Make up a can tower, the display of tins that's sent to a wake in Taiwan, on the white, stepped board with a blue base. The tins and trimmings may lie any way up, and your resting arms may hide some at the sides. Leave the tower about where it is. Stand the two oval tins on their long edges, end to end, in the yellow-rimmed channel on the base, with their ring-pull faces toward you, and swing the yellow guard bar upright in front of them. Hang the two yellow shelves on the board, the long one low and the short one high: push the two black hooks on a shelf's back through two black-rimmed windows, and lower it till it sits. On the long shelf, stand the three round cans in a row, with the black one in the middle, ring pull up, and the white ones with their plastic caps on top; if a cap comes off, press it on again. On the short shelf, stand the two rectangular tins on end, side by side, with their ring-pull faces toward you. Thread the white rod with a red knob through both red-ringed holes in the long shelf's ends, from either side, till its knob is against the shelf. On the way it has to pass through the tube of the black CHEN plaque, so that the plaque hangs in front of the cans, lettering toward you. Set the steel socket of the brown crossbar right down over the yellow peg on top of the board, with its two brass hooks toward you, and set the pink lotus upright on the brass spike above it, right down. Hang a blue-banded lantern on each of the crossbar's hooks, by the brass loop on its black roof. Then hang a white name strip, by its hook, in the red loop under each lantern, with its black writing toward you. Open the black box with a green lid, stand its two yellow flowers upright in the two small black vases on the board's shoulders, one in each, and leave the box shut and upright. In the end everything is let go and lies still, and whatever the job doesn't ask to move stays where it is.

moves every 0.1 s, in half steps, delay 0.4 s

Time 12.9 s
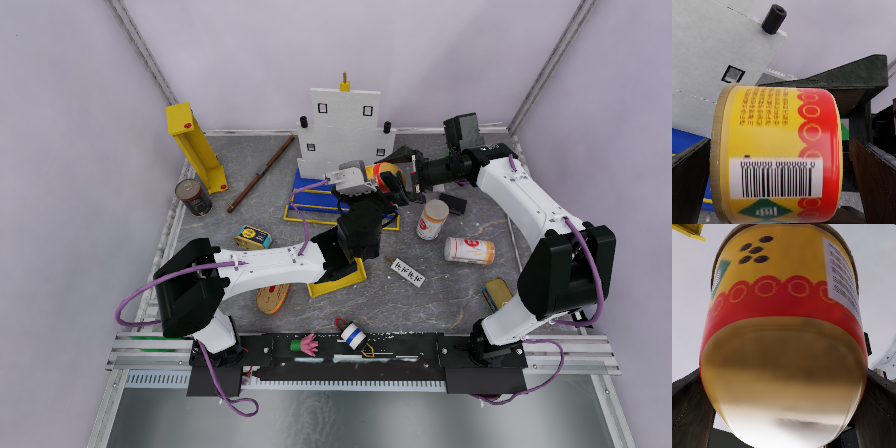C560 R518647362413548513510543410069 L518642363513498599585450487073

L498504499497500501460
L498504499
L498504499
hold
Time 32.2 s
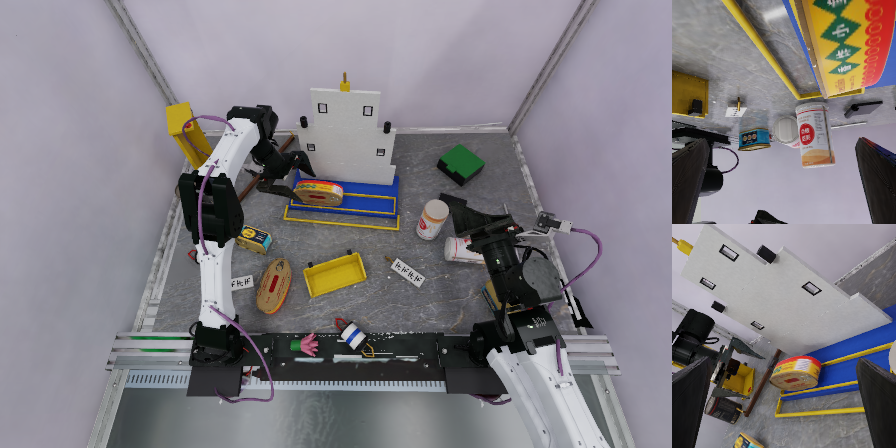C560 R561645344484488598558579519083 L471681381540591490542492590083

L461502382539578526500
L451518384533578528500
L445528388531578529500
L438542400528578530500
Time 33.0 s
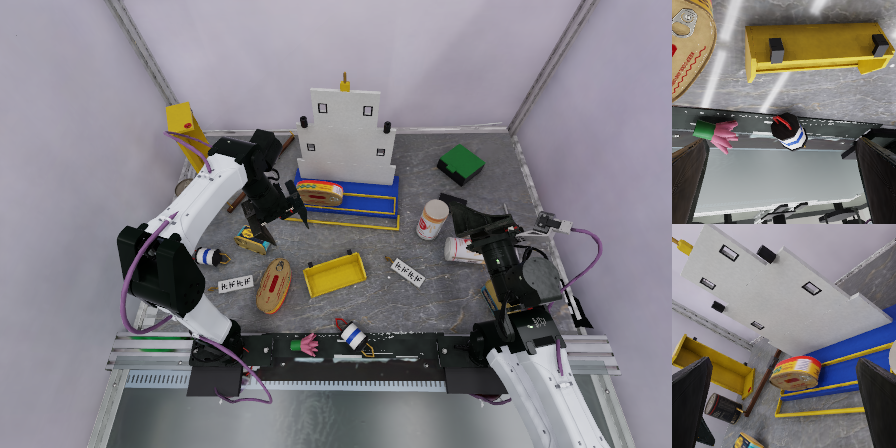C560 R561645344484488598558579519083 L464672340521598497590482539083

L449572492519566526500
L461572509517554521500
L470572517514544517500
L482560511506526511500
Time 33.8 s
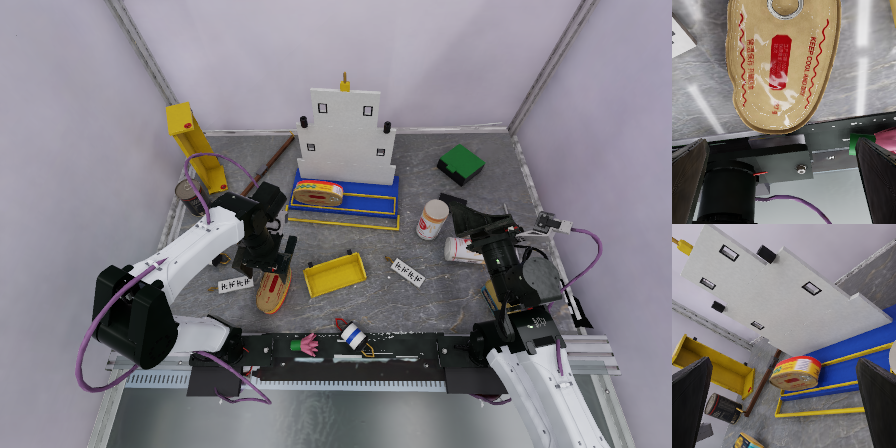C560 R561645344484488598558579519083 L449690321502600499598498482083

L497516507500506504500
L498514505500506504500
L496514505500506504500
L496514505500504504500
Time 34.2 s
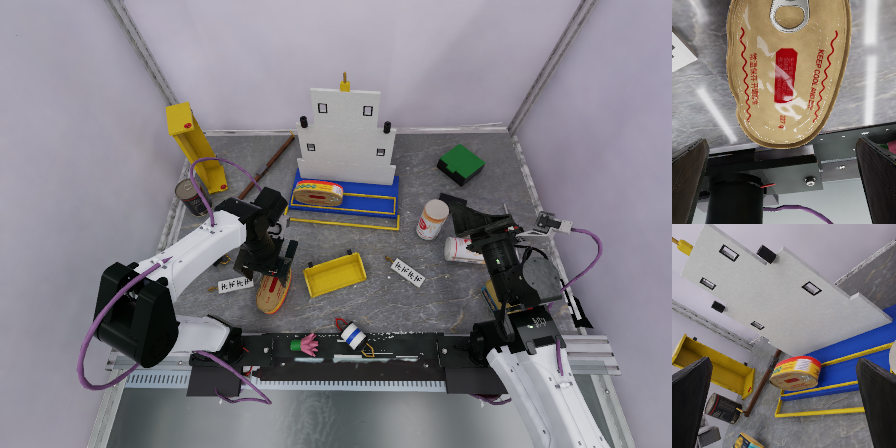C560 R561645344484488598558579519083 L449693321502600499598498480083

L494510504500504504500
L497504503
L497500503
hold
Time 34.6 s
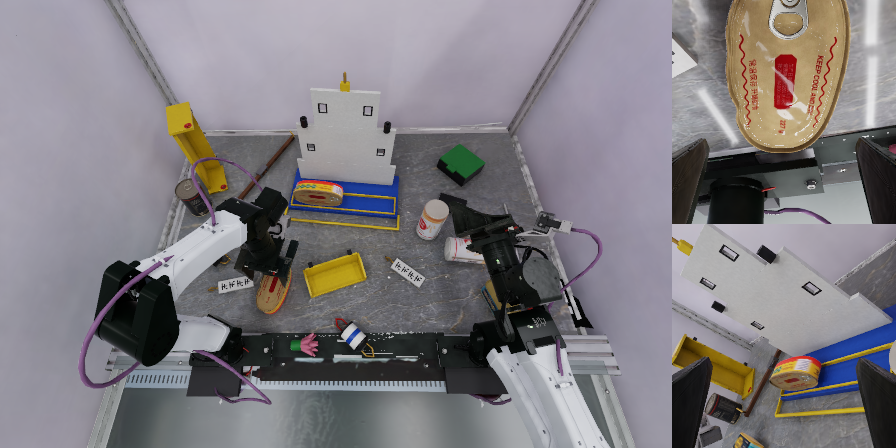C560 R561645344484488598558579519083 L449694321502600499598498479083

hold
hold
hold
hold
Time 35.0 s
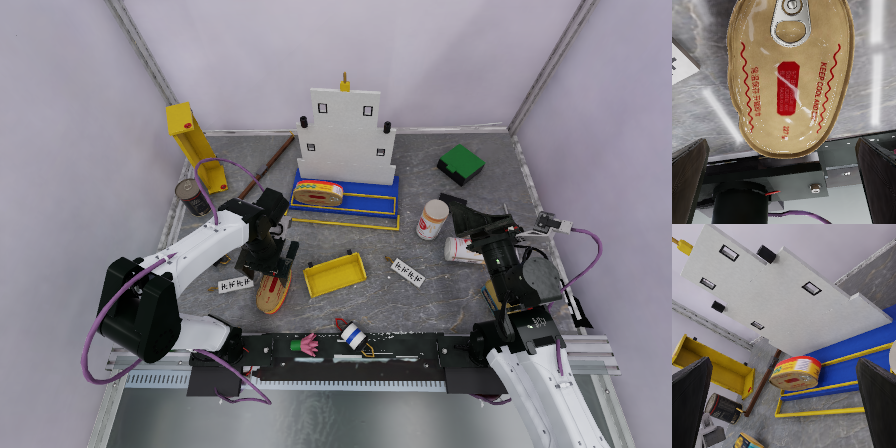C560 R561645344484488598558579519083 L449695322501600499597499477083

L510516507501504498500
L519534515504508495500
L519554515504506495500
L514566513504504495500
L508564510504502495500
L508560510504500495500
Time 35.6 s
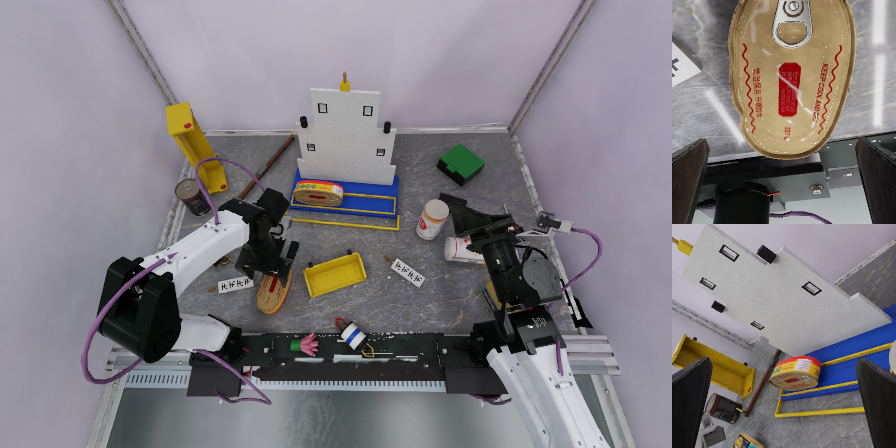C560 R561645344484488598558579519083 L449696322500600500597500476083

L504548506503500497500
L500538500500498500500
L500522500
L501512503
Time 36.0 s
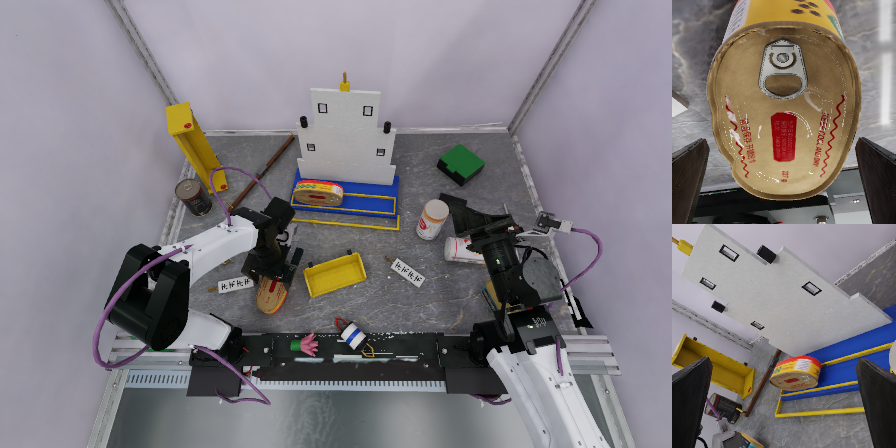C560 R561645344484488598558579519083 L449705322500600499597500474083

L503504503
L501504503
hold
L499502497498498499460
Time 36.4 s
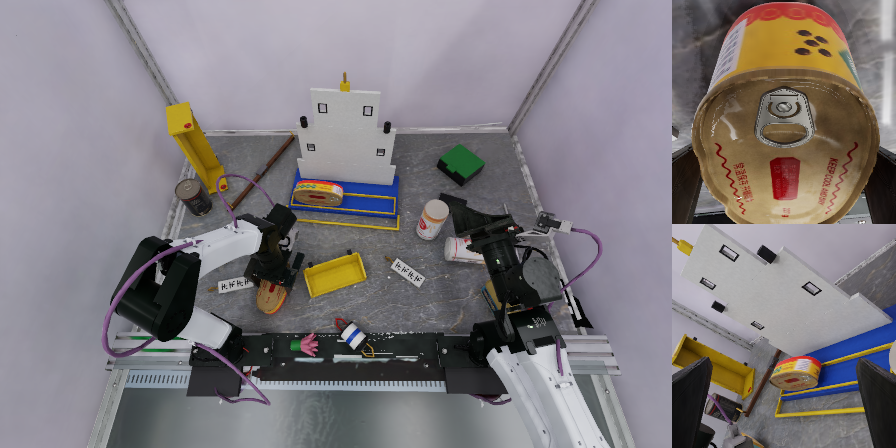C560 R561645344484488598558579519083 L449710321500600498597500474083

L498502495497498501460
L495480491495498502460
L494460489495498502460
L495448491497498503460
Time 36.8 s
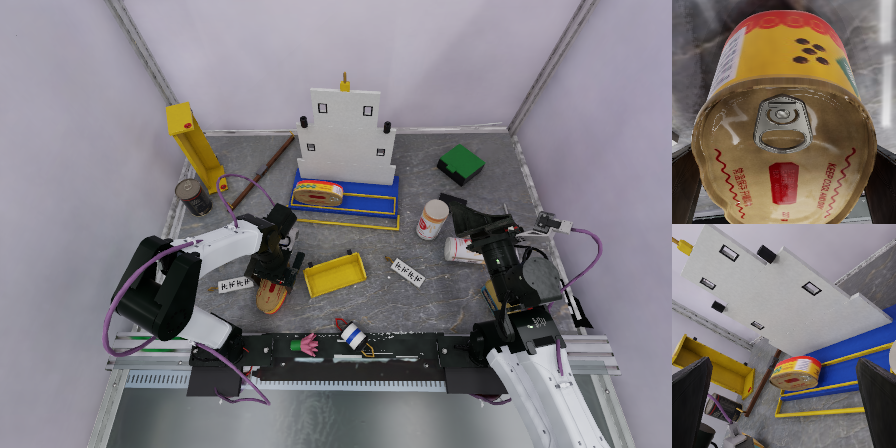C560 R561645344484488598558579519083 L450711322500600499597500474078

L498436495497498501460
L503442508503498497490
L508454512506498496490
L505468509506498496490
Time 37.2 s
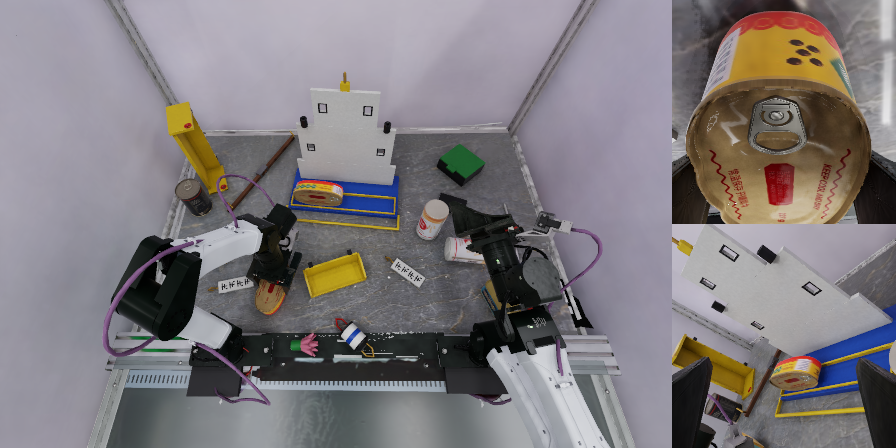C560 R561645344484488598558579519083 L449710321499600497597500474070

L504474506
L504474506
L504476506
L504476506
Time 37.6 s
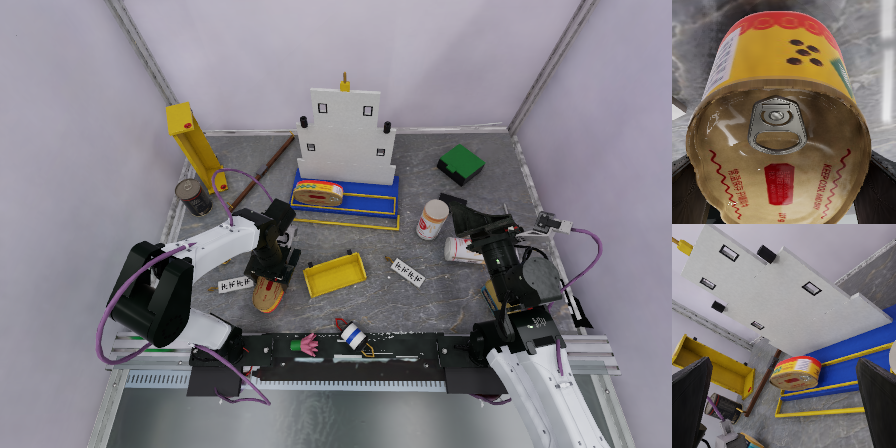C560 R561645344484488598558579519083 L449705321499600498597500474070

L504476506
L504478506
L504484506
L502492501
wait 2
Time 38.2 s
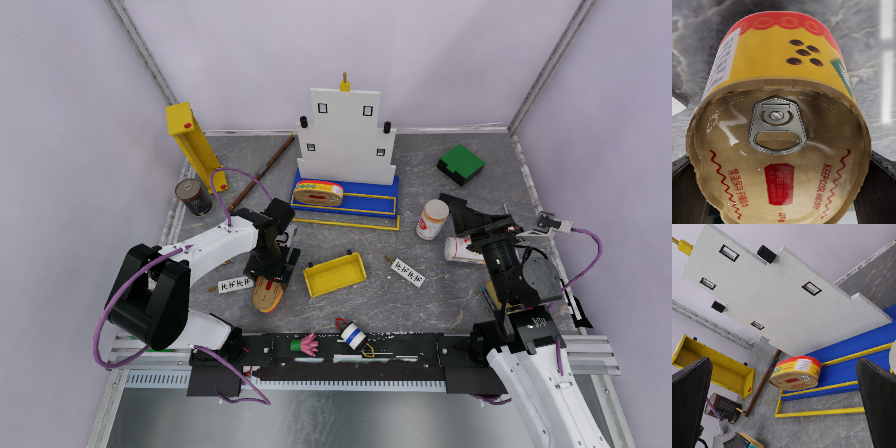C560 R561645344484488598558579519083 L449704322500600499597500474070

hold
hold
hold
hold
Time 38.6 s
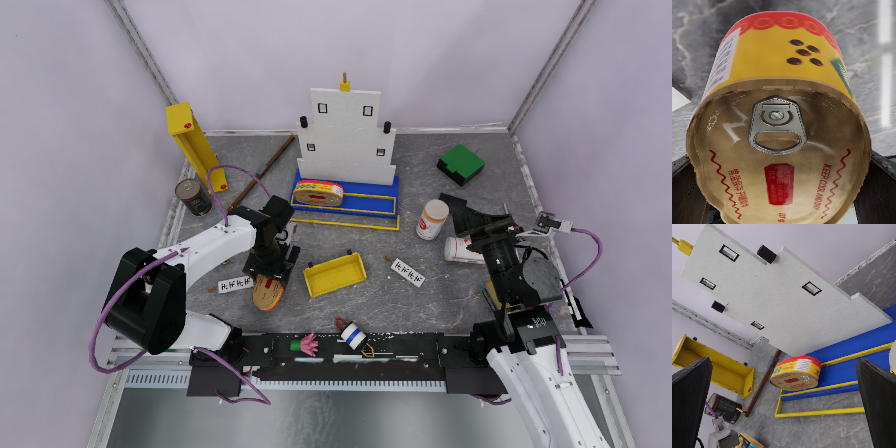C560 R561645344484488598558579519083 L449702322500600500597500474070

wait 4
R496492505503502497487 L522482510501492487490
R490484508506506496487 L541462516503484475490
R467478509506504496490 L565430536509480460490
R448478509507502494500 L580408551515478452490
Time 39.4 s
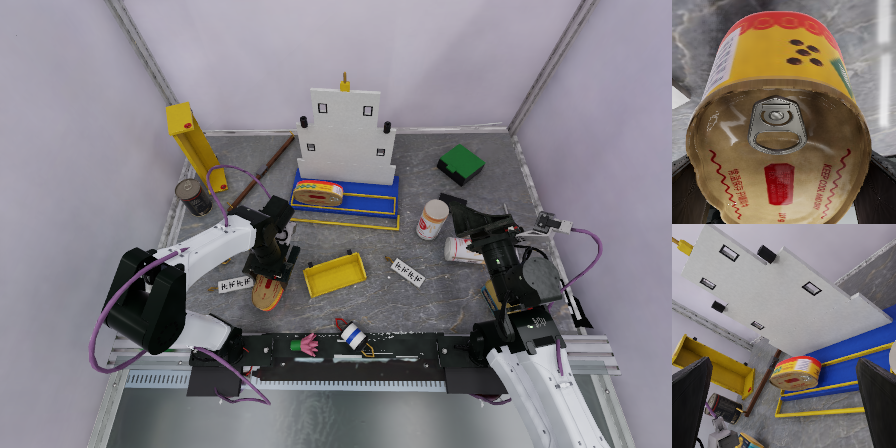C560 R561645344484488598558579519083 L449702322500600500597500475070

R418482507505496494500 L595382576524476441490
R398484507505494494500 L607366594532474433490
R377494500503490493500 L613352599535474428490
R365500492503488493500 L615342604538476425490
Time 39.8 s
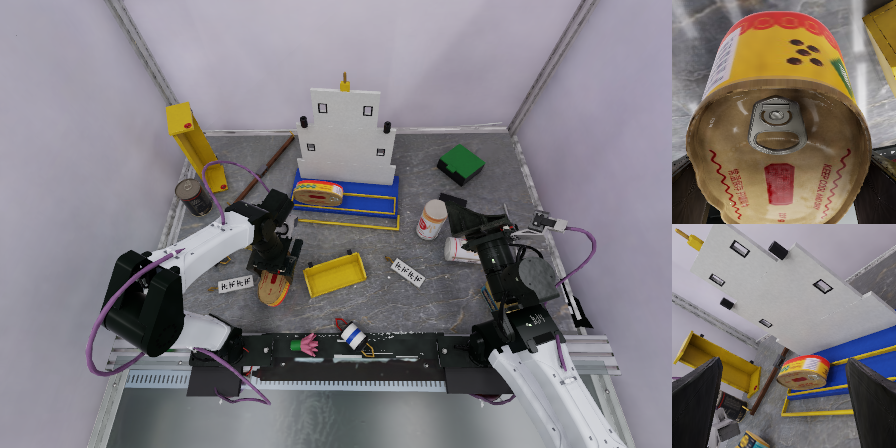C560 R556644344481487597558579522071 L455697325511599503597490480070

R364508481504486491500 L609346595537478431490
R366508471506484492500 L603352588536482435490
R378508465506486492500 L588374577532484444490
R388510461506486492500 L579390568528488451490
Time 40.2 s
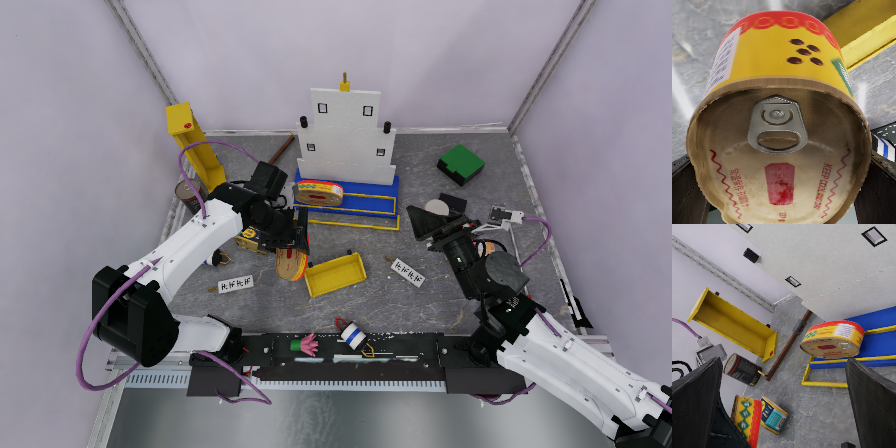C560 R535645343467490594558576529070 L469679337535591519593466488070

R408506461506488492500 L557418550524492467490
R420510464506490492500 L541438536521498479490
R440520468502492490500 L530454527518500484490
R450532469499490488500 L524462524517502488490
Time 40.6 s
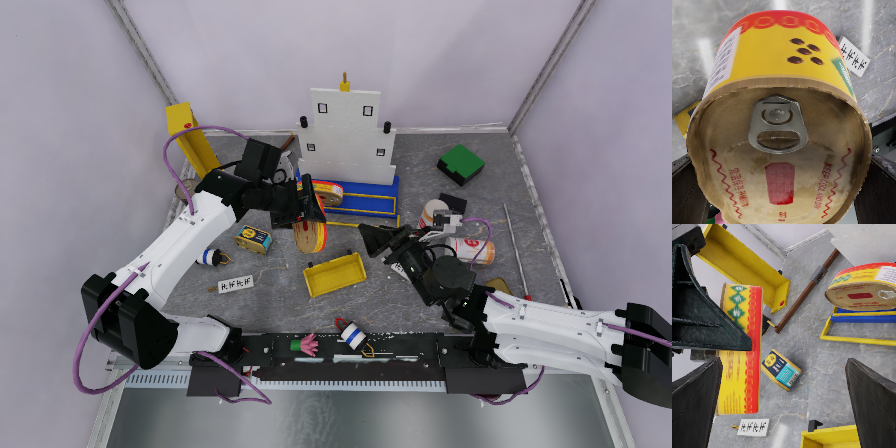C560 R511652337453496588560571536070 L480663348552578535584446494070

R473524481498494490500 L523464526517502488490
R489514491499498493500 L523464526517502488490
R495506496 L523464526517504488490
R497506497 L522468523517504488490
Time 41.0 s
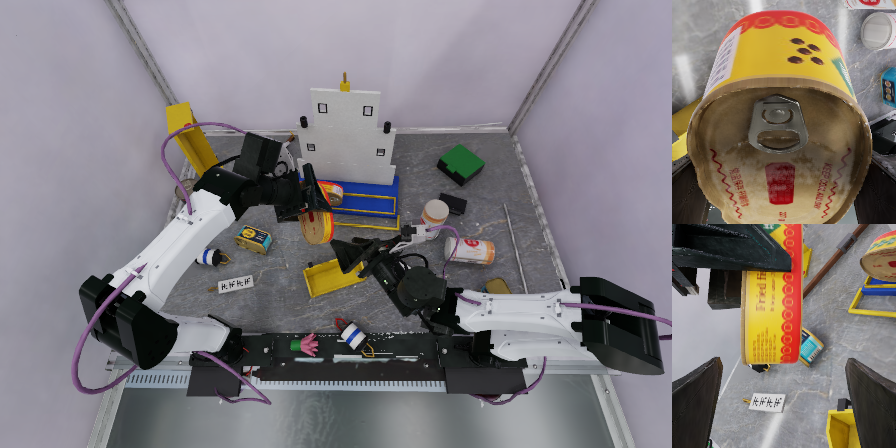C560 R498655330445497584560568542070 L483658350556574538581441495070

R497506497 L519474522515504491490
R498506499 L515482515510502492490
R498508499 L509490509506502496490
R500510500 L506494507
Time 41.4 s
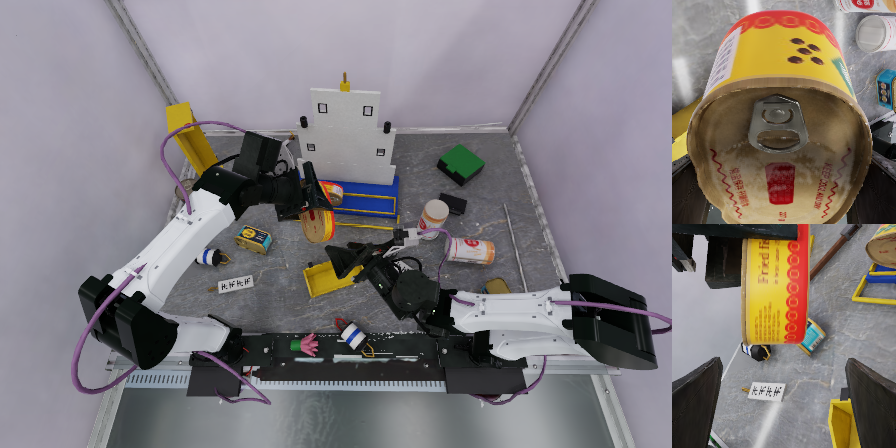C560 R496657329443498582560568543070 L484656351557572540580440494070

R500512500
R500510500
R500506500 L500506500
L498508499
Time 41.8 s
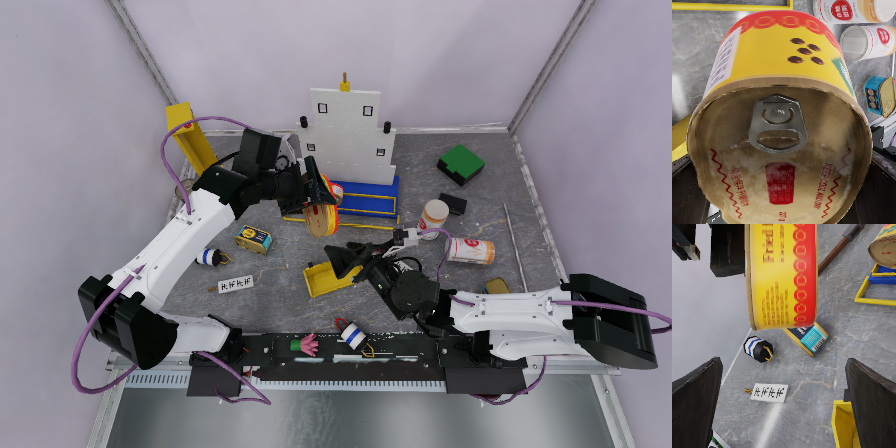C560 R495656329444498583560568543070 L486654353560568543578438490070

L498506499
L498506499
L498504499
L498504499
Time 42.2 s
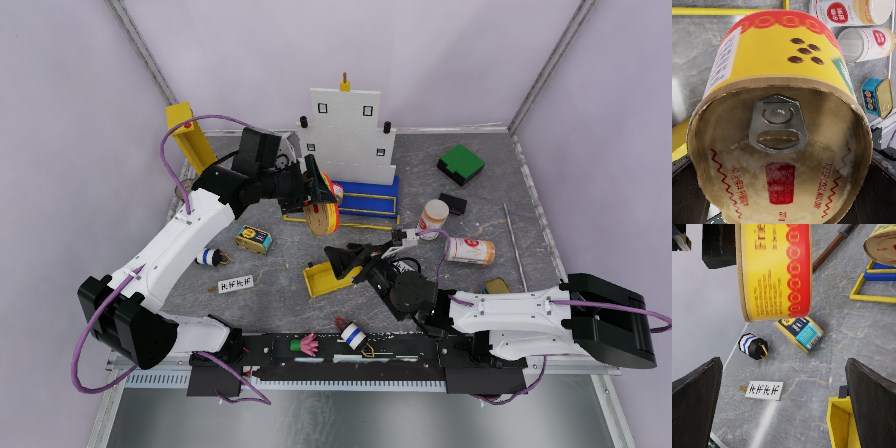C560 R495658329444499583561567542070 L486653353560567543577438489070

L498504499
L499502497
R487494518503506497507
R475488537505510494507
R456486550504504495506
R450486557504496502500
R458492564503494503500
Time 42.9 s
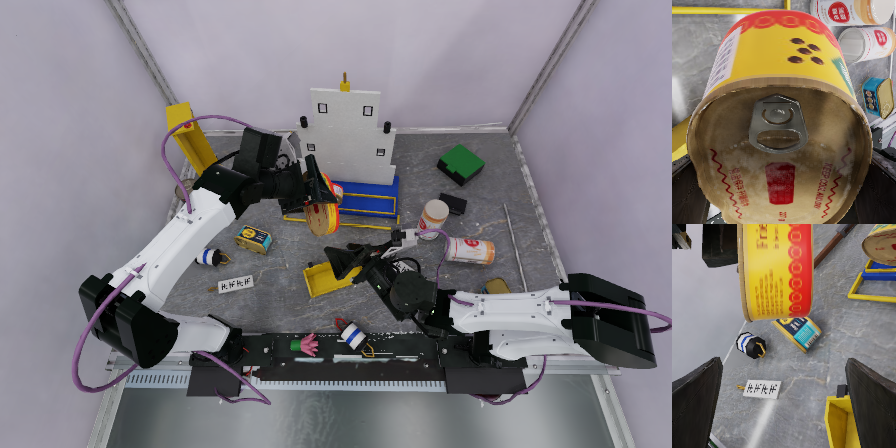C560 R495658329444500583562566542071 L486653353560567543578438490070

R459494563500492504500
R466492555500496504500
R473488549502502505500
R486492531
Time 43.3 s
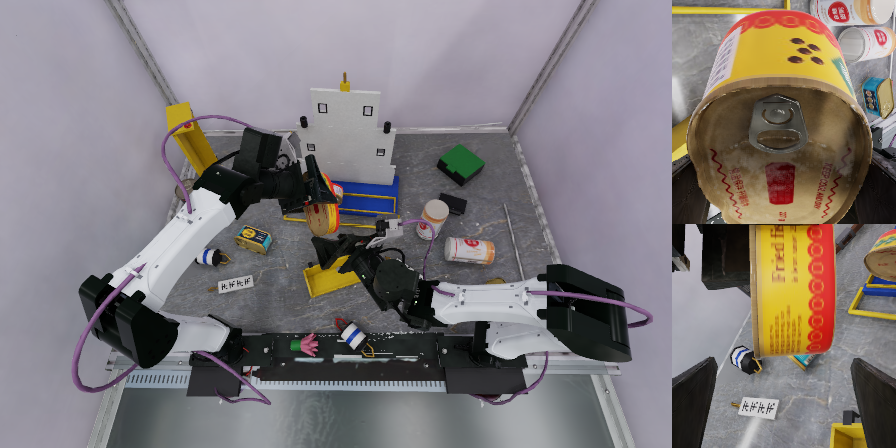C560 R489657335446500584565564541077 L486653353560567543577438490070

R494496517
R502494510 L496502498
R505488509
R505488509
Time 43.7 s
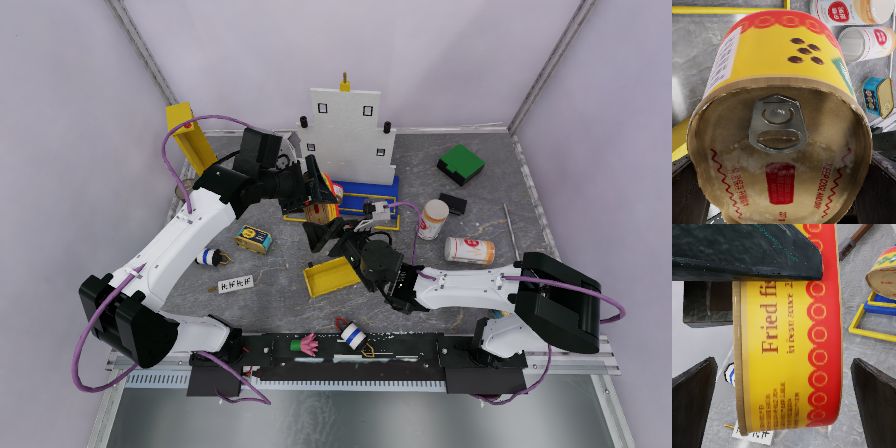C560 R484657344447501585566563541077 L486653353560567543577438490070

R503490508
R501494503
hold
hold
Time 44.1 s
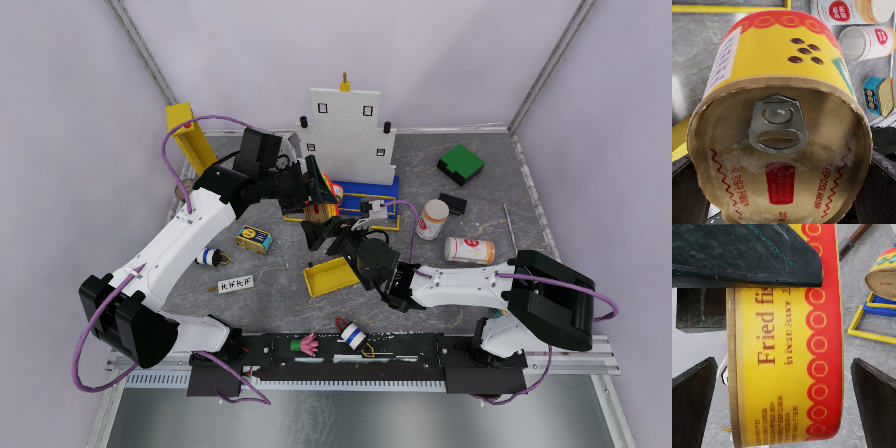C560 R483658345447501585566563540077 L486653353560568543578438490070

R501504498
R501506498
R502506501
R503506499
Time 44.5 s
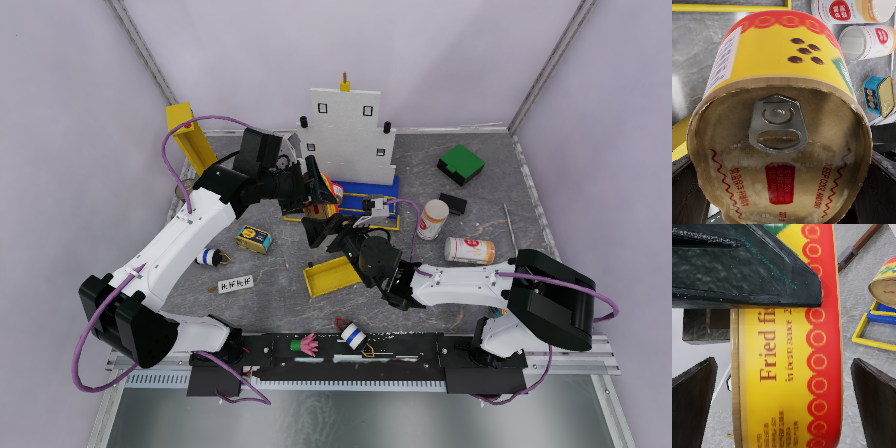C560 R483656346447499585565564541077 L486654353560568543578438490070

R503506499
R502506501
R502506501
R503506499499500497460
R502506501499500497460
R501506498499500497460
R503506499500500496460
R503506499500500496460
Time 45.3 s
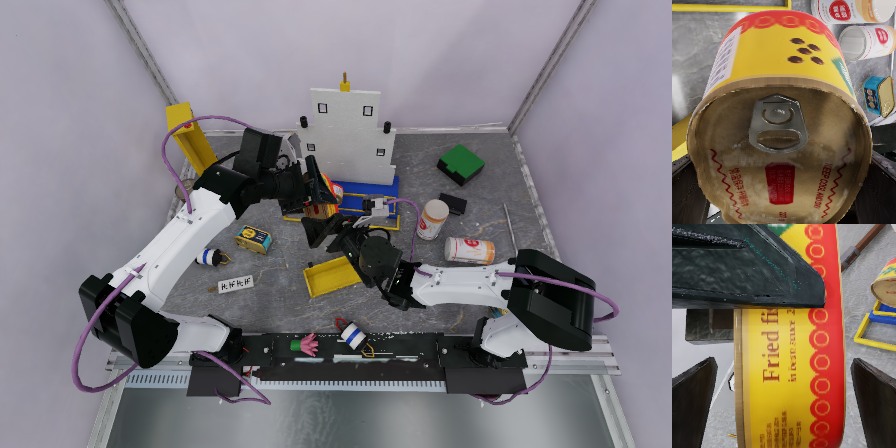C560 R483656346447499585564565541072 L486654353560568543578438490070

R503506499501500494460
R503506499
R503506499
R502506501
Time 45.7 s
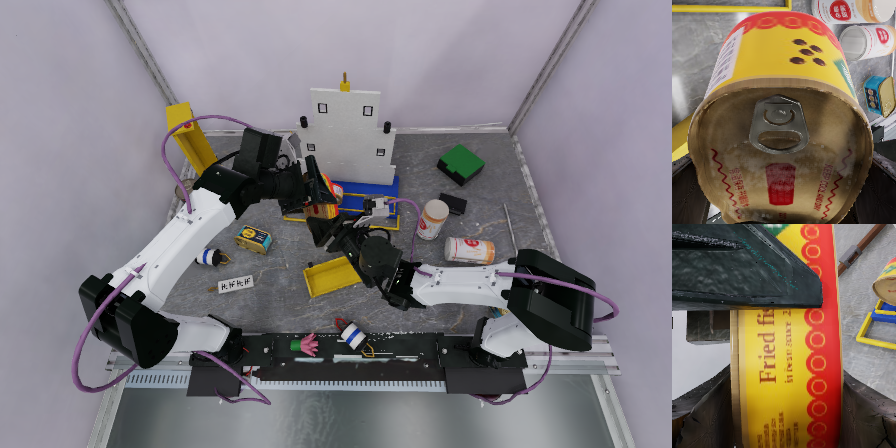C560 R483656346447499585563566541043 L486653353560568543578438489069

R502506501
R502506501
R502506501
R500506500
R500506500
R500506500
R500506500
R500506500
R500506500
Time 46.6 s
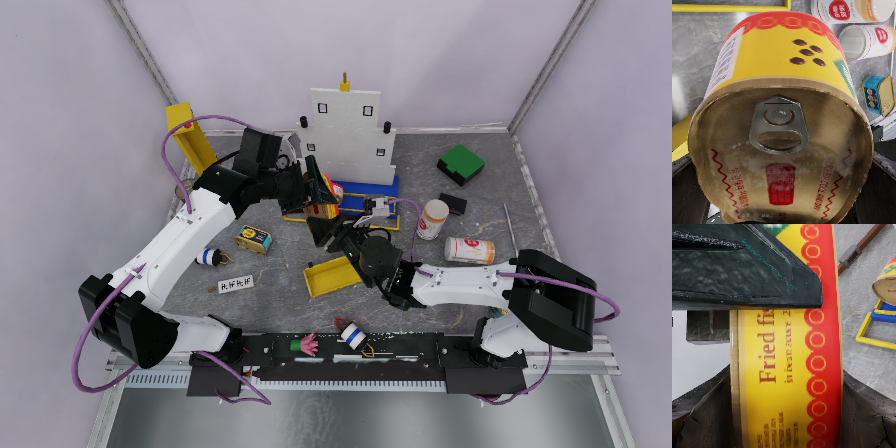C560 R483655345447499585564565541043 L486653353560568543577438489069

R500506500
R500506500 L499504502500498500515
R500506500 L499502502500498500515
R500506500 L499504502500498500514
R497486501499500513490
R496478500498500519490 L504496500
R496476500500500520490 L504494500
R496476500500500520490 L504494500
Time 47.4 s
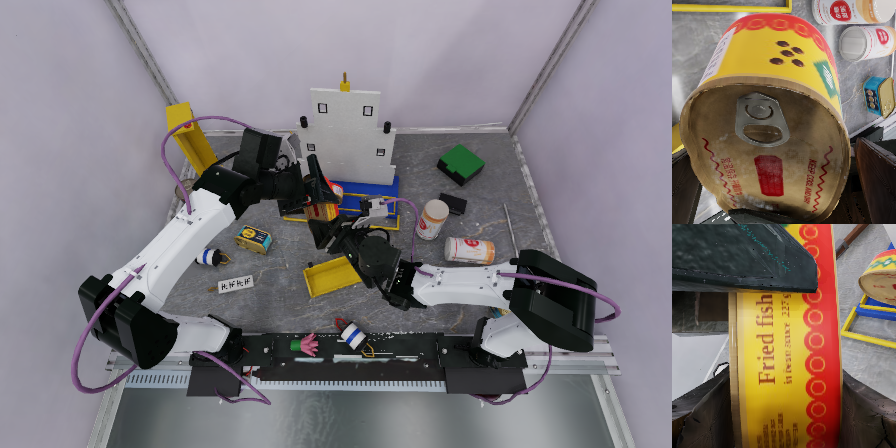C560 R484659345447503585569559541043 L486654353559568543578438490083

R496476500501500518490 L504496502
R496478500502500516490 L504498502
R496480500501500512490
R496480500502500510490
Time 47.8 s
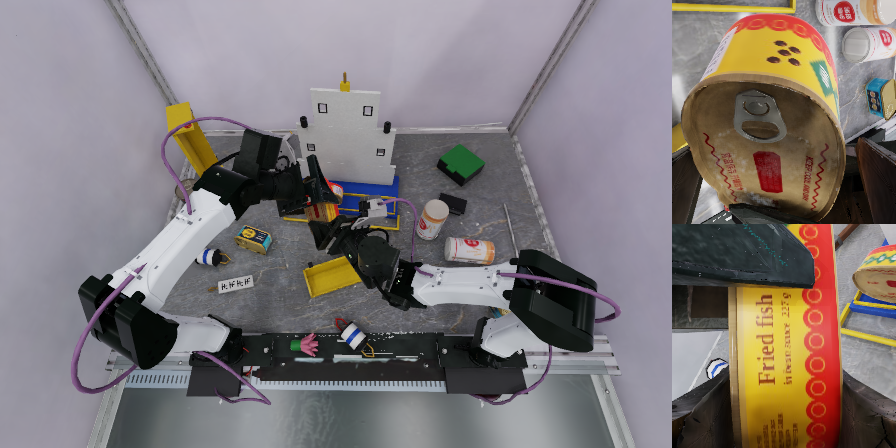C560 R484659345447504585570559541043 L485654353559568543578438491084

R496482498503498508490 L503502497
R496482498504498506490 L502504496
R495484498502498505490 L502504496
R496488498 L499506497
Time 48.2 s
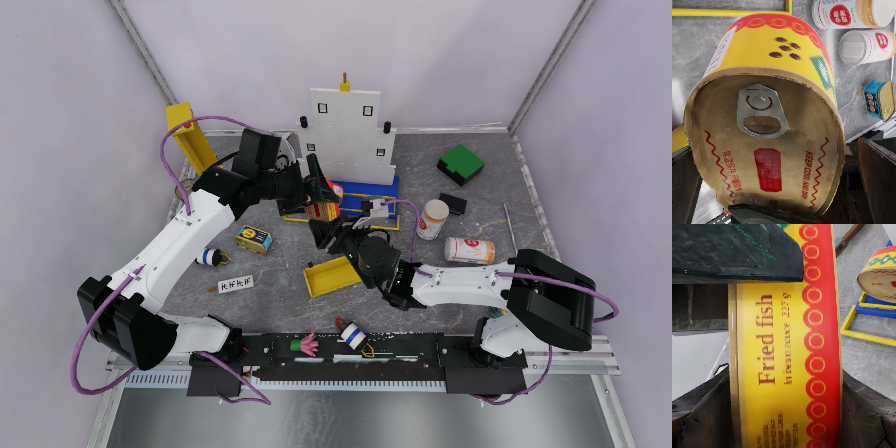C560 R484659346448502585568562540043 L486653353559567544578438490084

R498492499 L497508497
R498492499 L496508498
R498492499 L496508498
R498494499 L496508498
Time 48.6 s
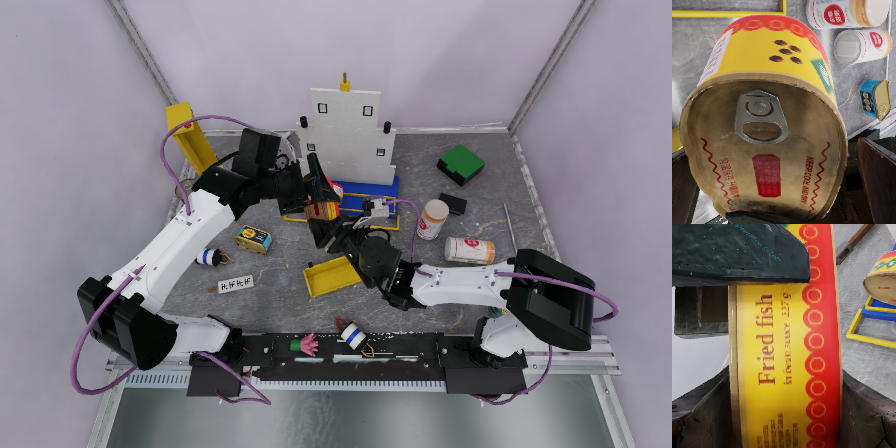C560 R484658346447500585566564540043 L486653353561566544577437489084

R500494500 L496508498
R500494500 L497508497
R500494500 L497506497
R500494500 L497506497
R500494500 L496506498
R500494500 L498506499
R502494501 L497504501
R501494503
R503494503
R501494503
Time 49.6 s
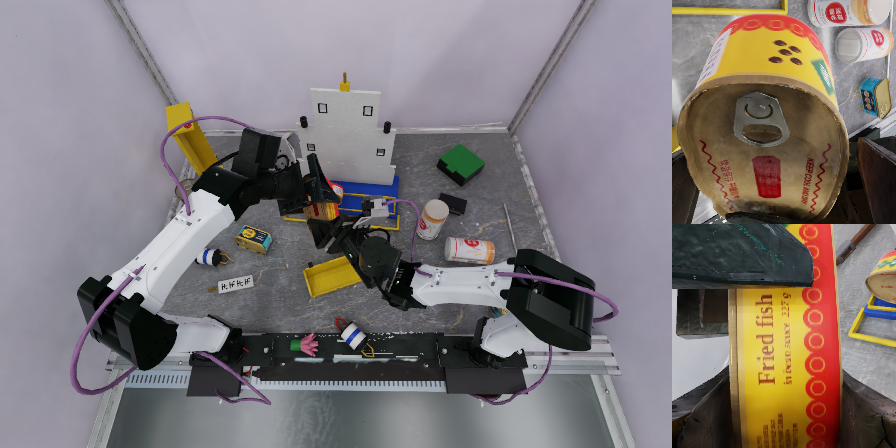C560 R483658345447500585565564541043 L486653353560567543577437490084

R502494501 L484486482499504502500
R500494500 L465470465497506503500
R498494499502498501490 L452450461503500499500
R495494496 L444426468513494495500
R500504500505486494490 L441408489536474483500
R503514503507476485490 L439406508552458477500
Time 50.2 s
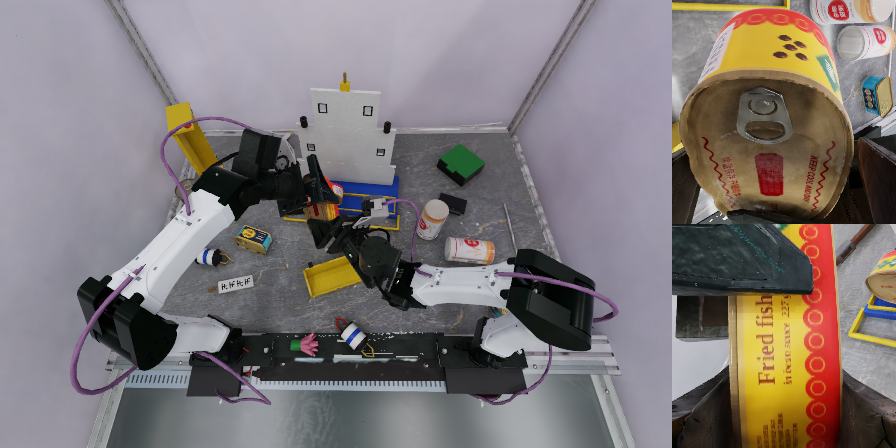C560 R483658345447501585565564541043 L486654352560568542578438491084

R512526512509466480490 L430426510561448472500
R522540519510462474490 L422440518561442471500
R530558520509458469490 L416452521562442469500
R533572515507454464490 L413456527565442468500
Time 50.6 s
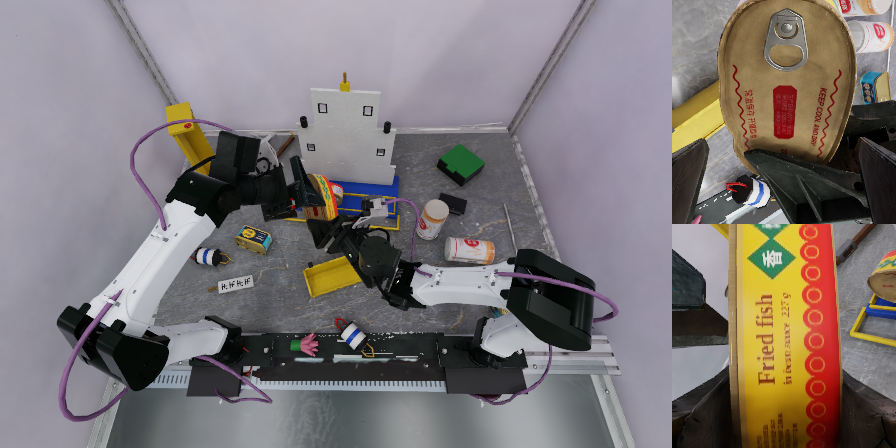C560 R483657345445500583565563543043 L478647347559565548577437492084

R536582512506450461490 L410466525564444470500
R540586509506448461490 L409470523564446470500
R542576510509448465490 L412472520561448471500
R544570509511446466490 L416474515558452473500
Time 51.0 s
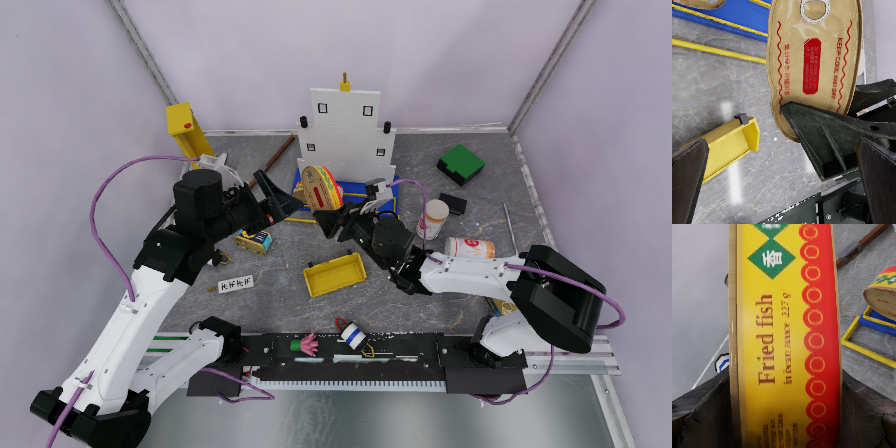C560 R487658352435501576563557553043 L466644344549543575571430493084

R549578504509444465490 L427472511552458477500
R552586501508442462490 L433472507544462480500
R558588502508440462490 L453472503534474487500
R565586501507438464490 L470478499527482493500
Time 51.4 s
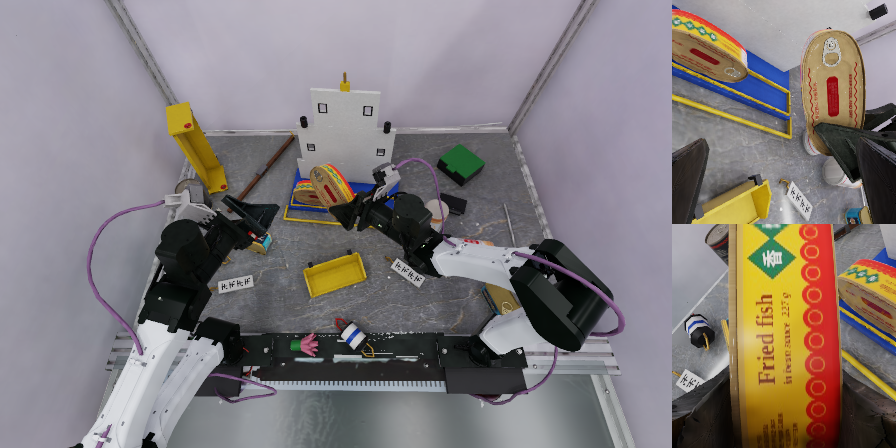C560 R495663359423508564559547566043 L453647344532517593565424492084

R568584504508438467490 L480478500520490496500
R570584505506440468490 L486480502515492496500
R561580506502446470490 L490476502512496497500
R551576503499450473490 L492476503511496496500
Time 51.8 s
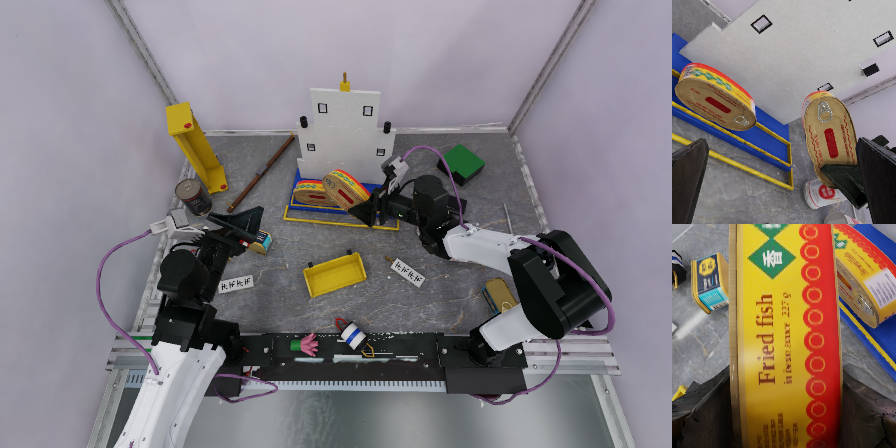C560 R506672364414519548551535578043 L445649344518500598561421489084

R541572501497454477490 L492478503510496498500
R534570498494458480490 L495478502510496498500
R528570497491460481490 L495480502510496498500
R524568495490462484490 L495486502505498498500
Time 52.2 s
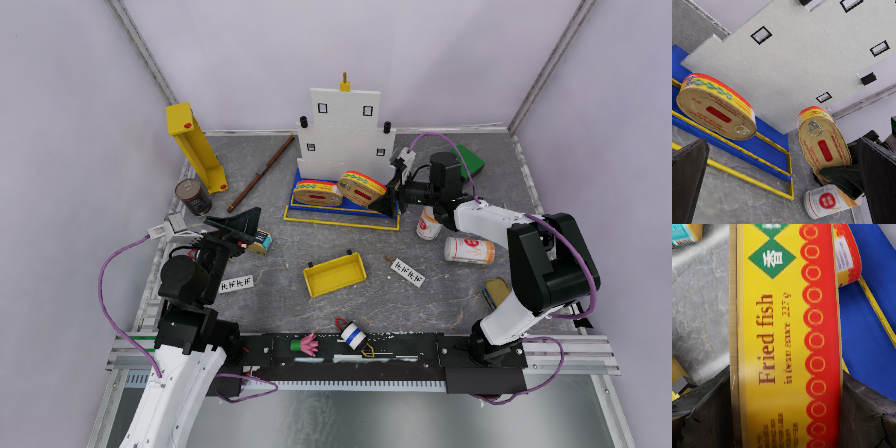C560 R517678372410530532540522589043 L444649344515497599561421488084

R519566502490466482490 L497494501
R515566505490470482490
R505566504494474484490
R498566505496478485490 L505502498
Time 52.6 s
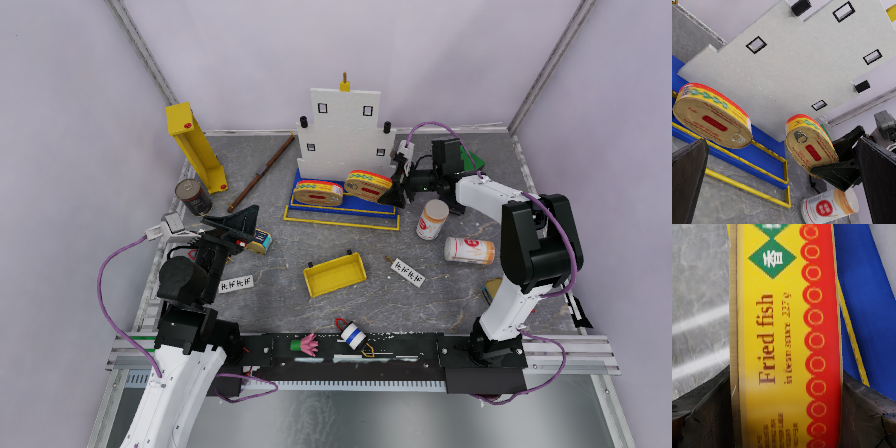C560 R523683380411540522530512595043 L444646344514494599560421486084

R496574494491486491490 L504502500
R493576486487492499490 L503502499
R494566475484494502490 L503502499
R493552473485494504490
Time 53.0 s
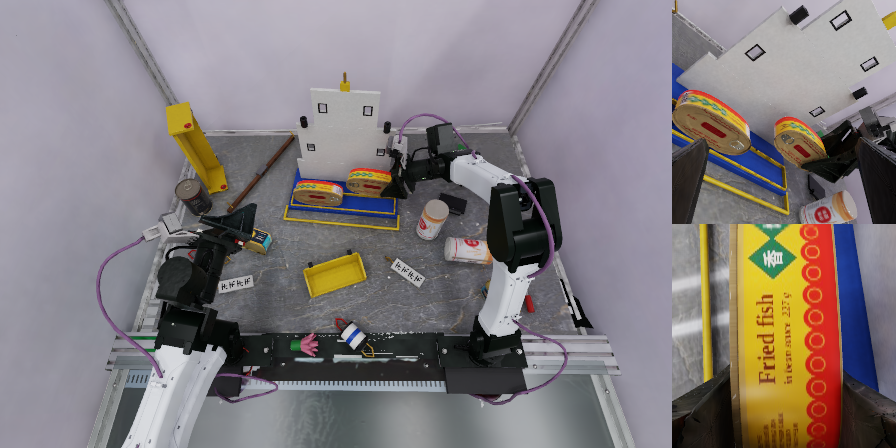C560 R524687388414548516520504598043 L443646345513492599560421486084

R494546469483494503490
R494548464481494503490
R495548463481494503490
R495548463479494502490
